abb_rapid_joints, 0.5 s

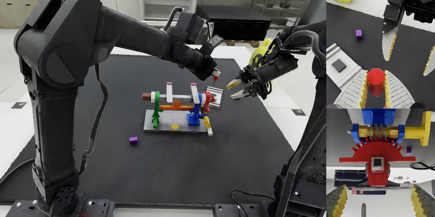R joints -12 117 93 -82 -50 69, 362 -214 172, 1 78 -63, -100 -1 -2, 53. L joints -39 109 83 -7 20 14, 374 -140 239, 38 -78 -51, -91 -42 -4, 13. Camera -155 38 522, 76 -1 -65, 2 -100 4
T_ROB_R: MoveAbsJ [-11.7,117.3,93.4,-81.5,-49.6,69.2], vmax, fine, tool0;
T_ROB_R: g_MoveTo 53.3;
T_ROB_L: MoveAbsJ [-38.7,108.9,83.5,-7.4,19.7,14.4], vmax, fine, tool0;
T_ROB_L: g_MoveTo 13.3;

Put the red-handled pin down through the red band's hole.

T_ROB_R: g_MoveTo 53.9;
T_ROB_L: MoveAbsJ [-39.4,108.3,77.2,-1.3,20.9,13.9], vmax, fine, tool0;
T_ROB_L: g_MoveTo 0.0;
